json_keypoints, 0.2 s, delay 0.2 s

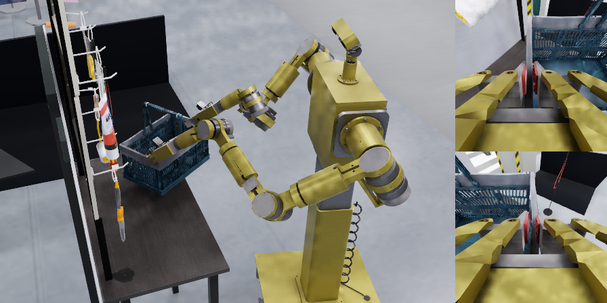R 527 -253 184, 59 -49 -64, -65 -76 -1, 8. L 689 -15 185, 58 -51 -64, -66 -75 1, 8. Base. Camera 561 1557 1283, -8 -82 -56, -99 10 0
{"right": {"points": [456.7, -194.0, 261.1, 536.3, -242.5, 184.2, 518.1, -263.9, 184.0]}, "left": {"points": [620.0, 45.7, 262.5, 679.8, -25.8, 185.6, 698.3, -4.6, 185.4]}, "base": [0.0, 0.0, 0.000]}

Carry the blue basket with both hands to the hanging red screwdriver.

{"right": {"points": [447.7, -196.2, 278.7, 524.4, -248.2, 201.8, 511.4, -263.4, 201.6]}, "left": {"points": [610.8, 43.3, 279.9, 673.2, -25.2, 203.0, 686.3, -10.1, 202.8]}, "base": [-0.2, -0.1, 0.001]}
